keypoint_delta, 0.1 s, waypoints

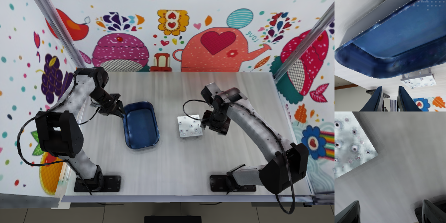R 198 740 294, 0 100 -2, 93 -1 -37, 60. L -198 748 368, 48 85 -20, 37 0 93, 16. Camera 901, 1 89 46, 100 -1 0

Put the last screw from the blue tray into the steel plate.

R507496496503499503494500505 L501501500500500504497500496
